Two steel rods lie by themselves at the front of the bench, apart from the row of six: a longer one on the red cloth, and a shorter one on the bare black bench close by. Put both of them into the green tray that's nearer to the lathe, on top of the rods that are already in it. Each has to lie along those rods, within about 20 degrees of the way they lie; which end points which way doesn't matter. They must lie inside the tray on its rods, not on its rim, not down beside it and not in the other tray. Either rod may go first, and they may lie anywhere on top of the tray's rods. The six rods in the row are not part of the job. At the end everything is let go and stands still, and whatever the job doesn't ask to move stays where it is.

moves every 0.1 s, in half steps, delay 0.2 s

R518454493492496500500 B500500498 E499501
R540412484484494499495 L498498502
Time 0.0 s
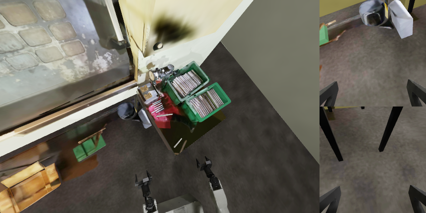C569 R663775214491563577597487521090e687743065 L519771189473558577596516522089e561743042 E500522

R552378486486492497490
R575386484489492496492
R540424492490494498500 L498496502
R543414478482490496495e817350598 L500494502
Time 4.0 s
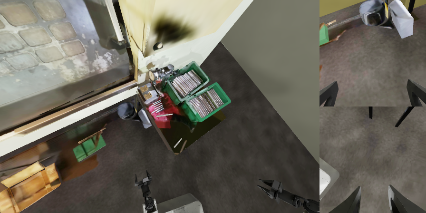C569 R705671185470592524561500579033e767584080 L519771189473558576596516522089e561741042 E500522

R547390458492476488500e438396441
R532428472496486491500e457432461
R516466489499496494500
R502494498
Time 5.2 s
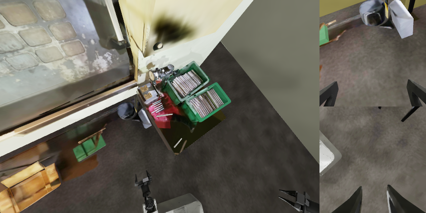C569 R713655179473595517551499586033e758569074 L519771189473559576596516522089e561741042 E500522

B509502512
B514502517
B517503518
B518503519
B519504519
B519504519
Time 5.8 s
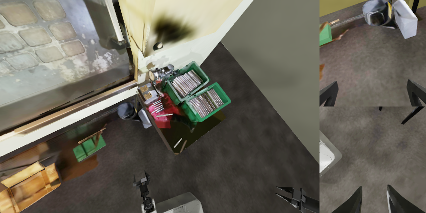C569 R708655185473595516548499588033e757568080 L514771189471559576596516525089e561741043 E500522

B519504519
B519504518
B519504518
B519504518
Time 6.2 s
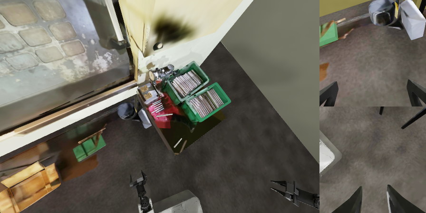C569 R701655193472595515545499589033e754568090 L507771189468559574594516529089e559741045 E500522

B519504519
B519504519
B519504519
B519504519
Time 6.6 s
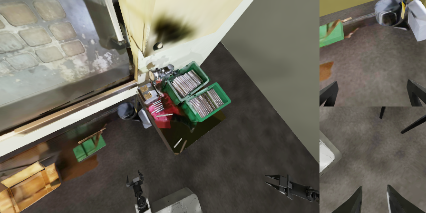C569 R692655201471595513541499591033e750568100 L499771189464559573593516533089e557741048 E500522

B519504518
B519504518
B519504518
B519504519
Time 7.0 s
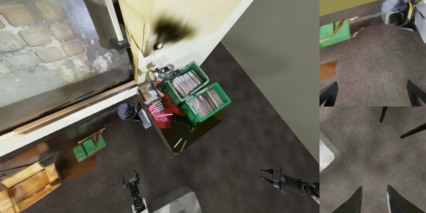C569 R686655207471595512538499593033e747568108 L493771188462559572592516536089e556741049 E500522

B519504519
B519504519
B519504519
B519504519
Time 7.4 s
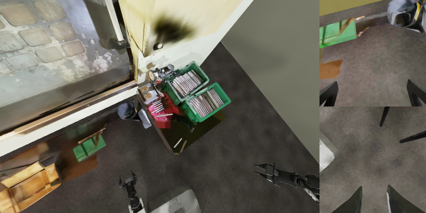C569 R678655214471595511534499594033e743568118 L486771188459559570591516539089e554741051 E500522

B519504519
B519504518
B519504518
B519504518
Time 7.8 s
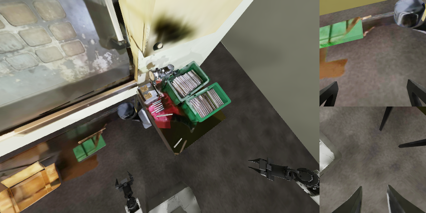C569 R668655221470595510530499595033e738568128 L478771186456559568589516543089e552741053 E500522

B519504519
B519504519
B518503519
B518503519
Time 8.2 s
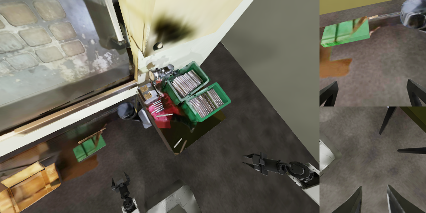C569 R661655227470595509527499596033e733568136 L472771185454559567587516546089e551741055 E500522

B518503519
B519504518
B519504518
B519504518
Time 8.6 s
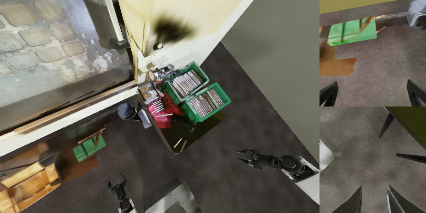C569 R653655232469595508523499597033e728568144 L465771184451559565585516550089e549741056 E500522

B519504519
B519504519
B519504519
B519503519
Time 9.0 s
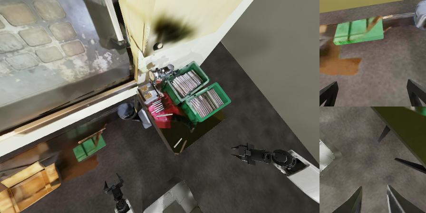C569 R644655238469595507519499598033e723568153 L458771182449559563583516553089e547741058 E500522

B519503518
B519503518
B519504519
B519504519
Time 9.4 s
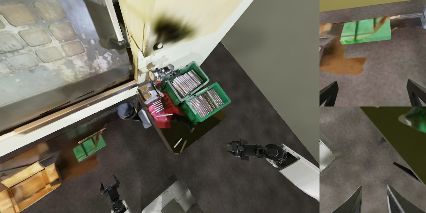C569 R634655244469595505515499599033e716568162 L451771180446559561581516556089e545741059 E500522

B519504519
B519503519
B519503518
B519503518
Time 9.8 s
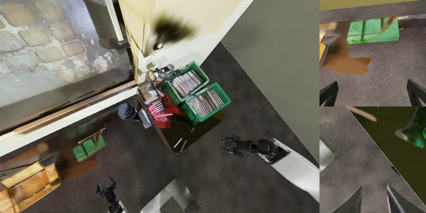C569 R625655248469595504511499599033e711568169 L445771178444559559579516559089e543741061 E500522

B519504518
B519504519
B519504519
B519503519
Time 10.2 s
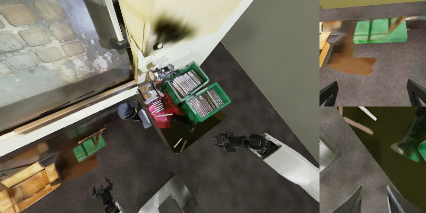C569 R616655252469595503508499600033e705568177 L438771175442559557577516562089e541741062 E500522

B519503519
B519503519
B519503518
B519504518
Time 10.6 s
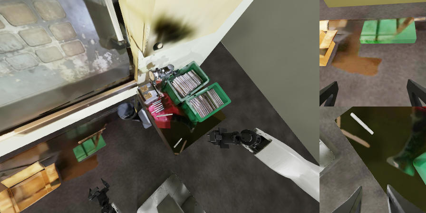C569 R606655256469595502504499600033e698568184 L432771172440559554574516565089e539741063 E500522

B519504518
B519504519
B520503519
B519503519
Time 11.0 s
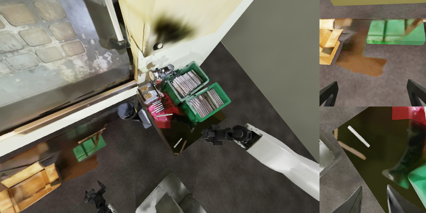C569 R597655260468595501500499600033e691568192 L425771169438559552572516568089e536741065 E500522

B519503519
B519503518
B519503518
B519503518
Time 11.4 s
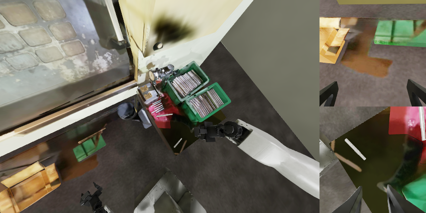C569 R585655264468595499495499600033e682568199 L418771165435559549569516571089e534741066 E500522

B519503519
B519503519
B515503513
B510502507
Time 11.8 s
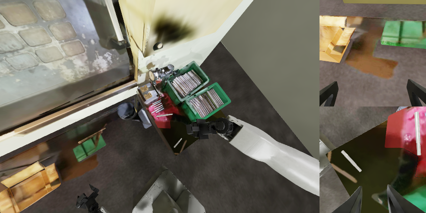C569 R577655266469595498492499600033e677568205 L413771162434559547566516573089e532741067 E500522

B506501503
hold
hold
hold
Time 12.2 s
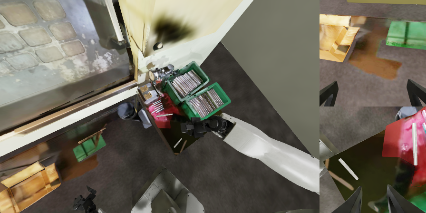C569 R572655267469595498490499600033e673568208 L410771161433559546565516574089e531741067 E498524

hold
E250544
E250544
E284519
E357499
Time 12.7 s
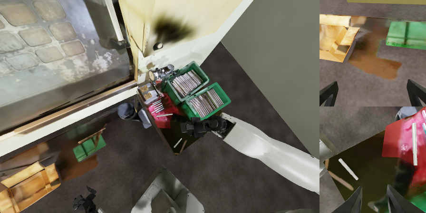C569 R572655267469595498490499600033e672568208 L410771161433559546565516574089e531741067 E483528

E428499
E482499
hold
hold
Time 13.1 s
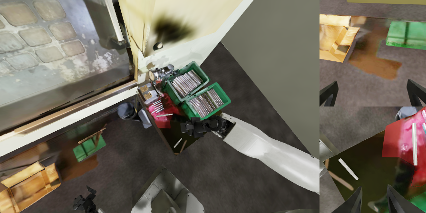C569 R572655267469595498490499600033e672569208 L410771161433559546565516574089e531741067 E450531

R503506486500486500500
R507514472500470500500
R508516464500464500500
R510518465500466500500
R506514468500466500500
